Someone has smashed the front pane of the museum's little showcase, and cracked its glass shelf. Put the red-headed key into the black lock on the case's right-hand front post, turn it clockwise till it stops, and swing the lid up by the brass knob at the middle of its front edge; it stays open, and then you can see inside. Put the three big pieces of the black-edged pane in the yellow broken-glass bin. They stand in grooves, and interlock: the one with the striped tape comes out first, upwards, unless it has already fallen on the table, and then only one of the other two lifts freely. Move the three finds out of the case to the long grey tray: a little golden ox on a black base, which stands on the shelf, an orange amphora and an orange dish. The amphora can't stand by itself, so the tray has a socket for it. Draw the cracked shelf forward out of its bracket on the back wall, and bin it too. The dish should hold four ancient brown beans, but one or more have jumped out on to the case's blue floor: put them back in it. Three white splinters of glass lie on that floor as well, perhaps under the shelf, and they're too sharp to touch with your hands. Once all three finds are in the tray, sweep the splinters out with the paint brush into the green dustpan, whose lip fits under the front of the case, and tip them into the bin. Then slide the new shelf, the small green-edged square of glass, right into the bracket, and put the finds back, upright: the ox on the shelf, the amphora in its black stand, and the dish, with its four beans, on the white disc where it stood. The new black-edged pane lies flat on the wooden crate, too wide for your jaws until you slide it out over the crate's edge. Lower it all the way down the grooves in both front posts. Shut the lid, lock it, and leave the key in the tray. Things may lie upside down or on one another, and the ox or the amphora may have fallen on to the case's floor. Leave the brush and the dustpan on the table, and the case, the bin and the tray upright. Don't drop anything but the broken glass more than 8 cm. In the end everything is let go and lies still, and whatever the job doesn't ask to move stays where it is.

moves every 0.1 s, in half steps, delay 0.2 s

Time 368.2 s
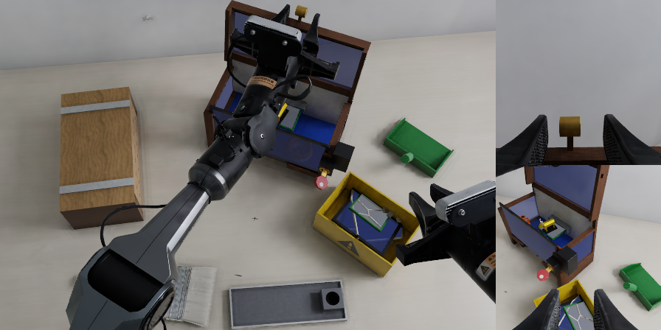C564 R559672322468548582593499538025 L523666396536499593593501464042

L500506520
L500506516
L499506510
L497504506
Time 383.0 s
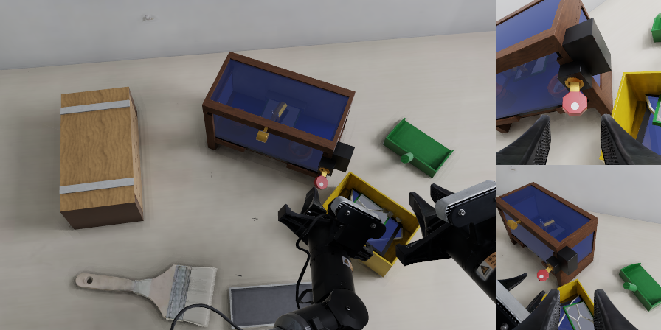C564 R559672322468548582593498538025 L532710339501539592585549478038

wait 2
L500506516
L499508528
L499512532502500502500
L496512534
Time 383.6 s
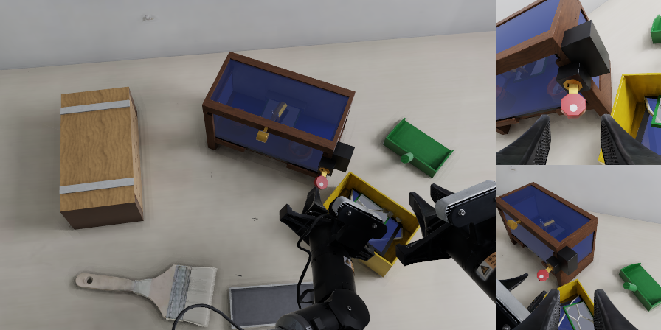C564 R559672322468548582593498538025 L533710340501539592585549479038

L497510526
L500508522
L500508520
L500508522
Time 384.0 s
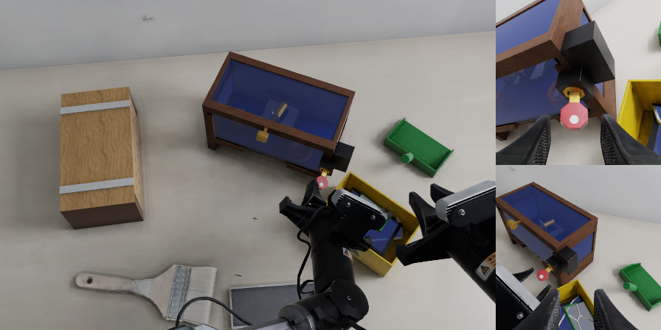C564 R559672322468548582593498538025 L533712344500538593585549480038

L500510522500502504500
L500508522
L500506514
L499504510
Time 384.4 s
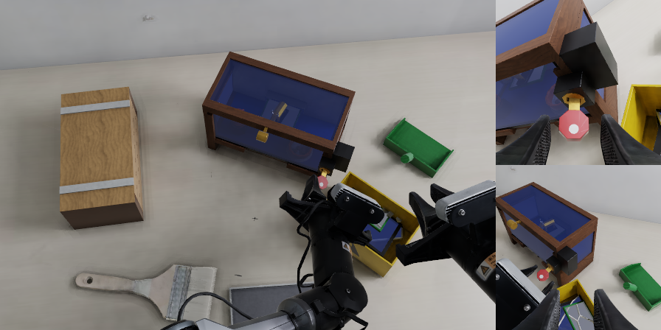C564 R559672322468548582593498538025 L533713347500537593585549480038

L499502506
L499502506
L499502506
L499502506
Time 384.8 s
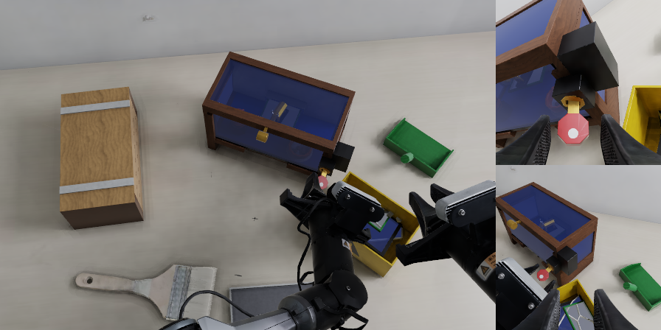C564 R559672322468548582593498538025 L533713348500537593584550480038

L500502504
hold
hold
L500500500500500500492
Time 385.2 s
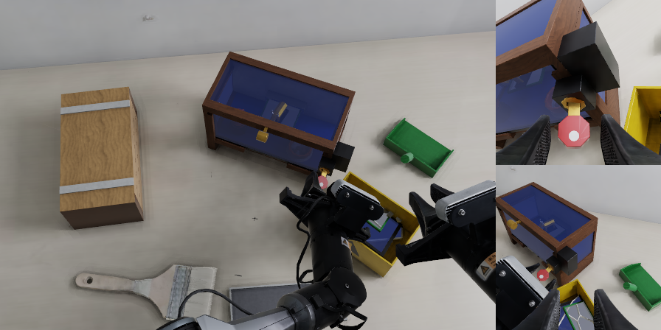C564 R559672322468548582593498538025 L533714348500538593584550479038

L500500500500500500492
L500500500500500500485
L500502500500500500485
L500500500500500500485
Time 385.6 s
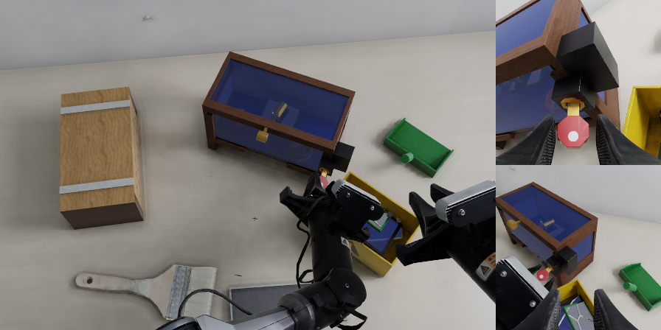C564 R559672322468548582593498538025 L533714348500538593584551479028

L502502498500500500487
L502502498500500500488
L502502498500500500492
L502502498500500500492
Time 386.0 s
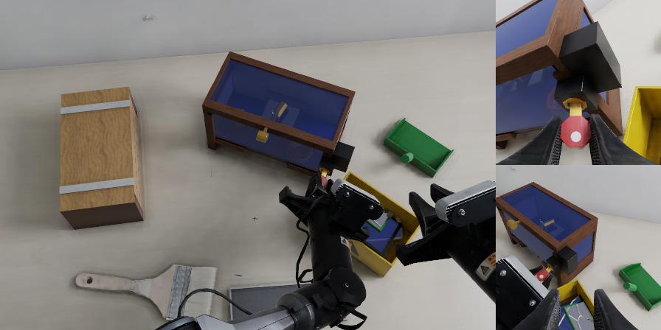C564 R559672322468548582593498538025 L533714348500537593584551480021

L502502498500500500492
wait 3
L502496500484502502490
L502492502467502505490
L502492500460504496490
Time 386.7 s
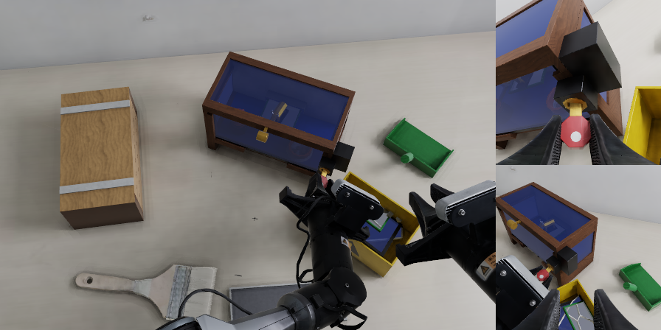C564 R559672322468548582593498538025 L533713348499538593584551480021

L500490500458504483490
L500494498467504468490
L500496496472504459490
L500498496479502455490
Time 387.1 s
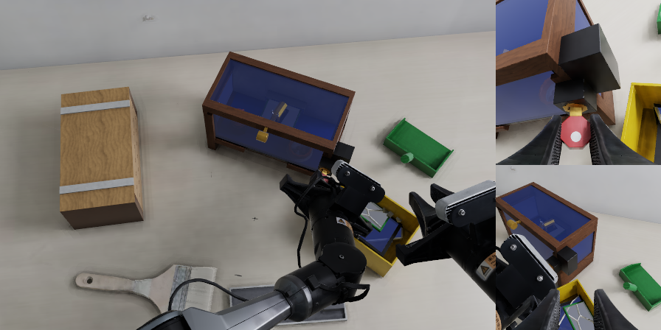C564 R559672322468548582593498538025 L533713349501555584585544470021

L498498498479502451490
L498498498479502451490
L500498498479500450490
L498496496479500450490
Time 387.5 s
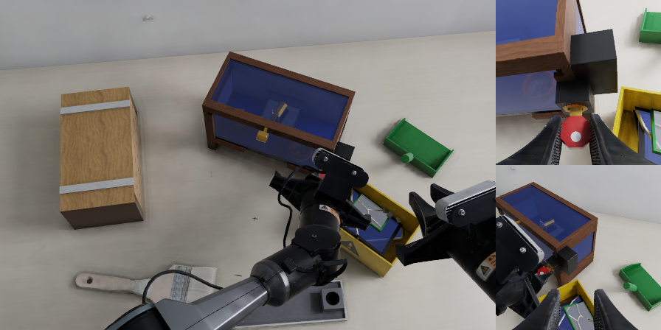C564 R559672322468548582593498538025 L533712349516562576591520465021

L498496496479500450490
L498498496479500451490
L498496496479500451490
L498496496479500451490
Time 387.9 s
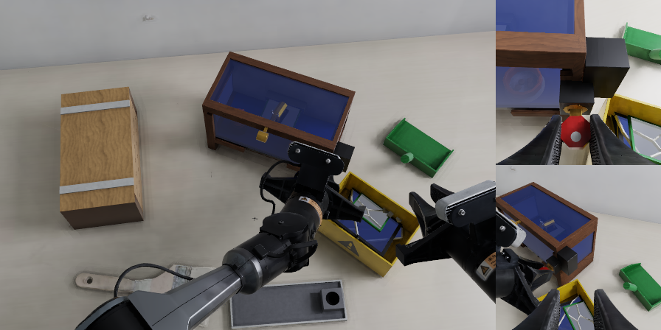C564 R559672322468548582593498538025 L533712349533564570593492463021

L498496496479500450490
L498498496479500450490
L496498496479500451490
L498498496486500466490
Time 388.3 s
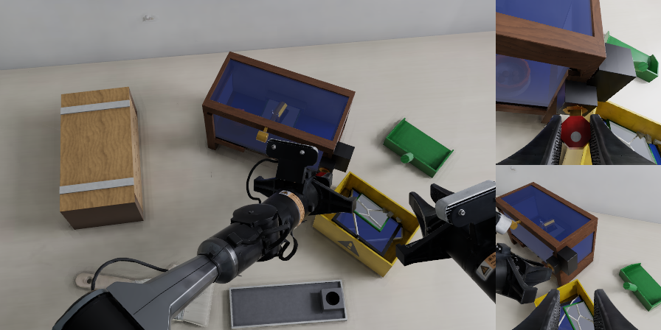C564 R559672322468548582593498538025 L534712349549560563587466465021

L498498496492500481490
L499498494497498492490
L498500496497498494490
L498500496497498494490
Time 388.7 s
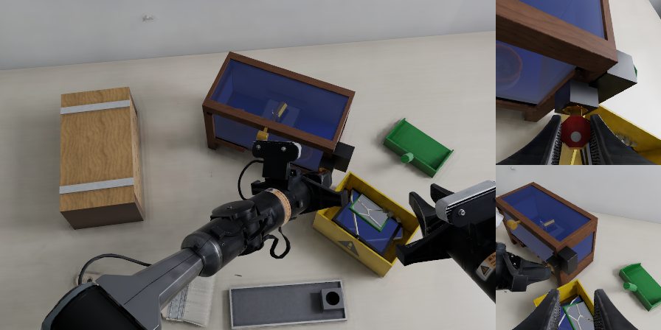C564 R559672322468548582593498538025 L534711349558556559581450468021

L496498496496498496490
L498498496
L498498496
L498500496
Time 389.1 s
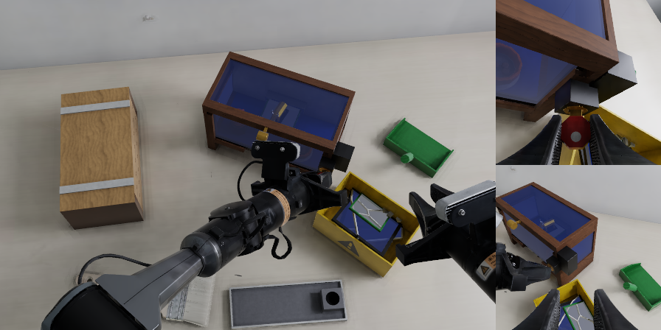C564 R559672322468548582593498538025 L534712349559555559580449468021

L499498494500500502490
L501496492503500506490
L501496492501500506490
L497498494
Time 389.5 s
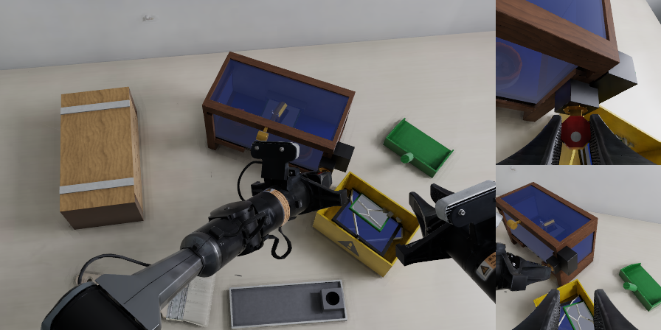C564 R559672322468548582593498538025 L534712349559555559580449469021

L495498493
L495498491
L495498491
L495496489504500504490
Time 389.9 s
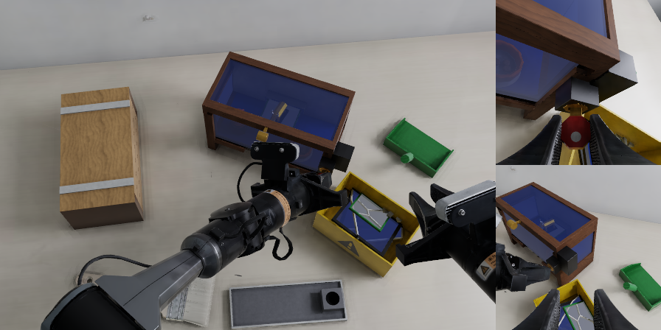C564 R559672322468548582593498538025 L533712348558556560580449470021

L495496489
L495496489
L497498492
L496498496
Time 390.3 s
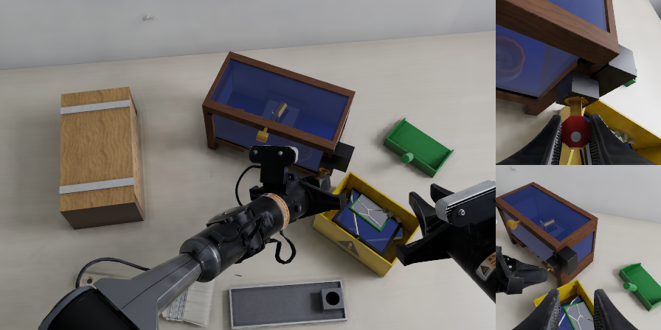C564 R559672322468548582593498538025 L533712347557556560581449470021

L498496498
L498496498
L498496498
L498496498
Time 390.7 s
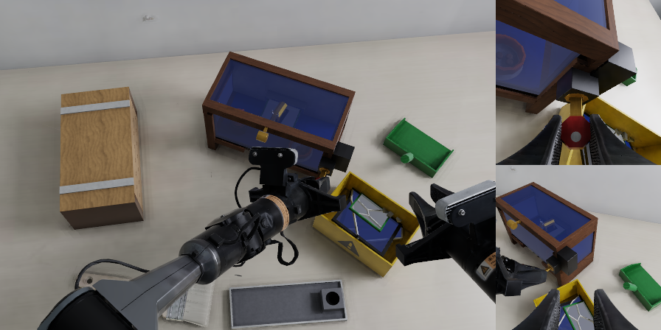C564 R559672322468548582593498538025 L533712347557556560581449470021

L498496498
hold
hold
hold
hold
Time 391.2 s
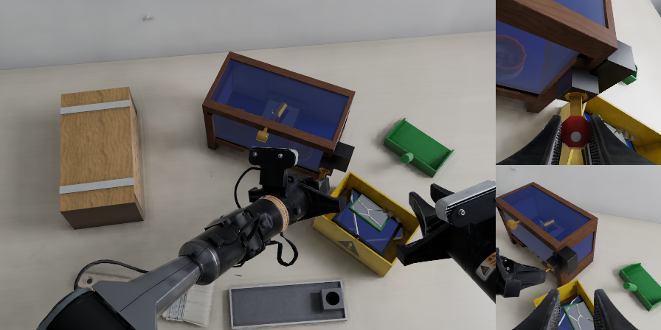C564 R559672322468548582593498538025 L532711346557556560581450469021

hold
L498498496
L497500492
L495500487
L496500483
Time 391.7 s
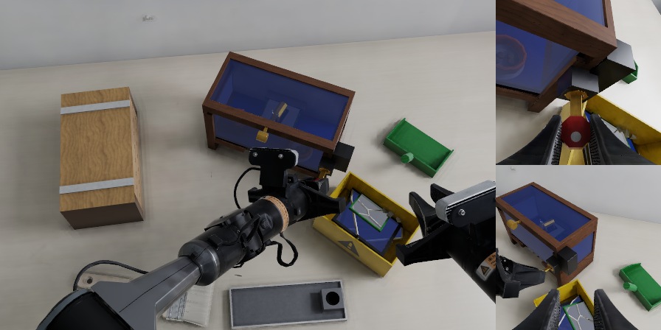C564 R559672322468548582593498538025 L532711346557556560582451469021

L490500465500502500490
L484500446502504500490
L481502438508512505490
L481504438513520511490
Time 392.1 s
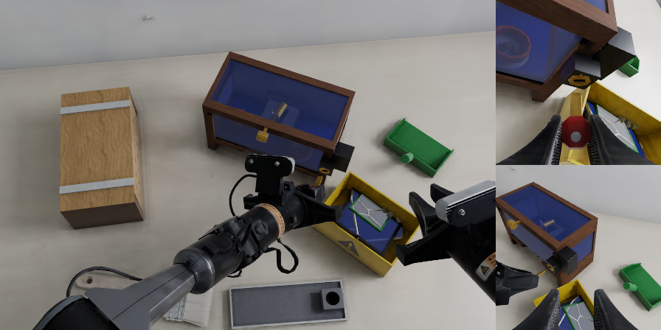C564 R559672322468548582593498538025 L530712342556557560582453469021

L482508440518526516490
L483510438520530518490
L483516434522532520490
L481522430522534522490
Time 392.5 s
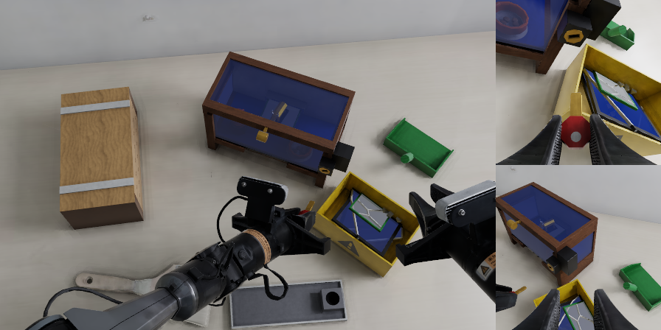C564 R559672322468548582593498538025 L526713331558558557582460458021

L481532430522536524490
L479538429522536524490
L487528452516524516490
L489532455517524514490
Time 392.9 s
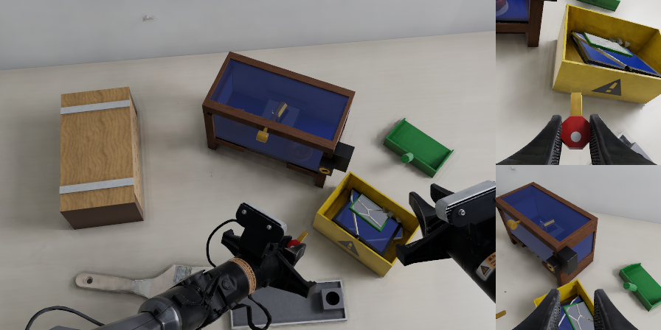C564 R559672322468548582593498538025 L521717319560561552576477439021

L487538450517524514490
L489534457513520511490
L488536459513518511490
L490536465511516509490
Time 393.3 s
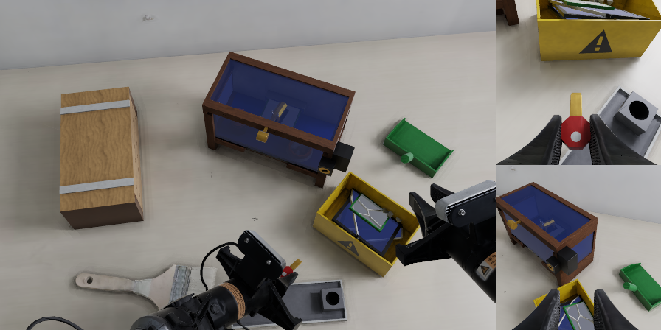C564 R559672322468548582593498538025 L519723310561563548567491426021

L489538467511516511490
L492540477505510507490
L495538487504506504490
L499536494
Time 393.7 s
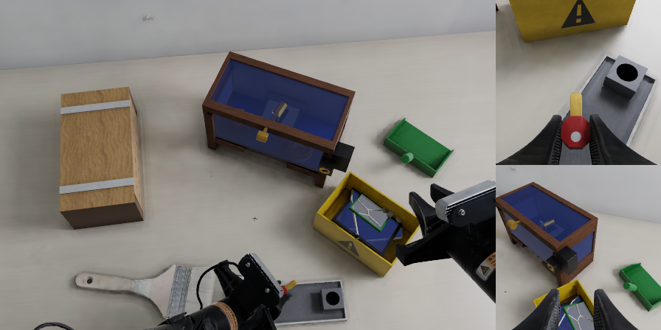C564 R559672322468548582593498538025 L517728303562564546559500420021

L498530496
L498528496
L498522498
L498522498
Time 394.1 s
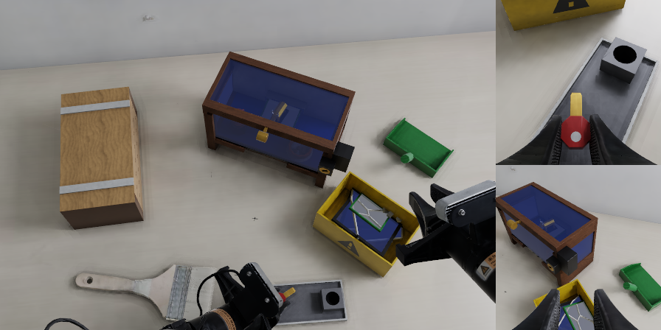C564 R559672322468548582593498538025 L516732302562564545557502418021

L498524500
L498526500
L498520500
L498514500
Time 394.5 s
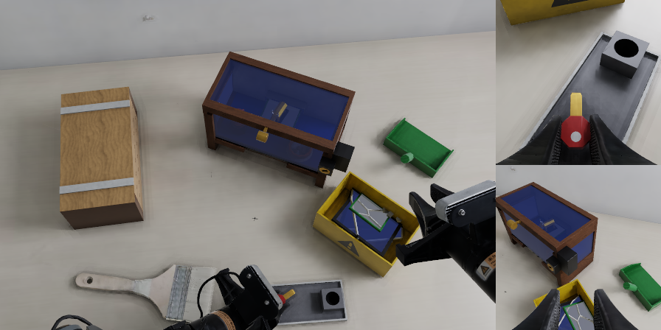C564 R559672322468548582593498538025 L516735302562564545557502418021

L498510500
L498510500
L498510498
L498508498
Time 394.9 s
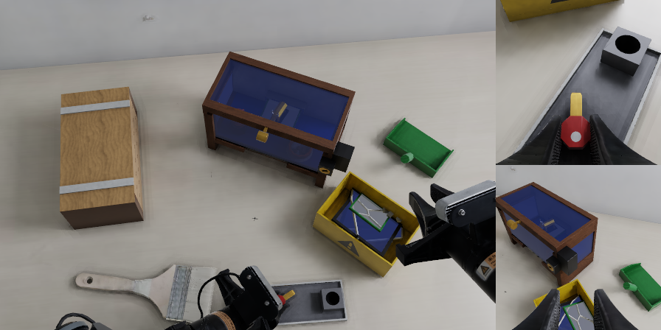C564 R559672322468548582593498538025 L516736302562564545557502418021

L498506498
hold
hold
hold
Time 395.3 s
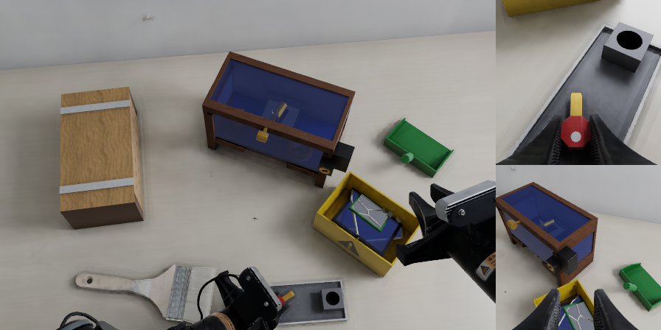C564 R559672322468548582593498538025 L516737302562564545558502418021

hold
L500500500500500500517
L500500500500500500517
L500500500500500500511
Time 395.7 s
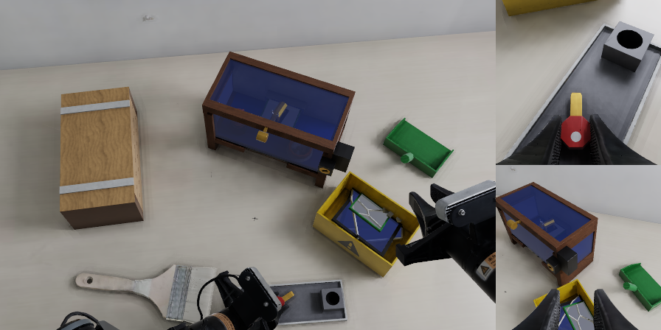C564 R559672322468548582593498538025 L516737302562564545558502418023

hold
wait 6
L487472495
L475444489
L451418505504490500500
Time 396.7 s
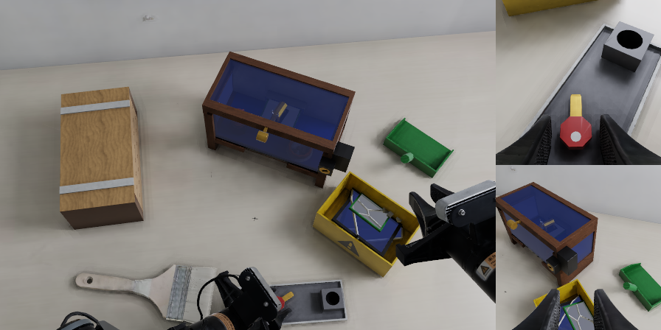C564 R559672322468548582593498538025 L516737301562564545558502418036

L433408521506482501500
L412410535506474501500
L401414540506470501500
L394418535506466501500
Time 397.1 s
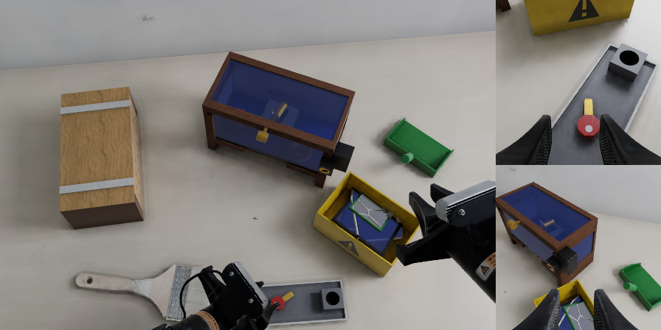C564 R559672322468548582593498538025 L509723302560562550562504421036

L390420528506466501500
L387422520506464501500
L384424516506464499500
L382424510506462499500
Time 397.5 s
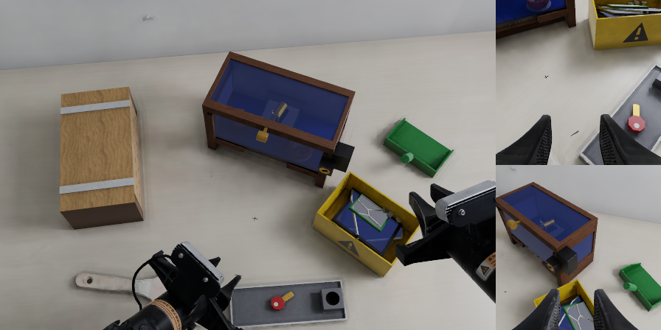C564 R559672322468548582593498538025 L493709308550559563575506435036

L381424505504462496500
L383422500504462496500
L386418496507460495500
L394408495509462495500
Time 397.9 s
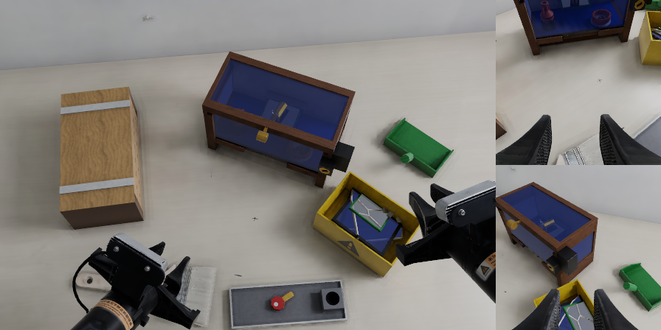C564 R559672322468548582593498538025 L474696310537555575588506452036

L398398495509462493500
L402390492509462493500
L409388486511464493500
L441420488509478495500
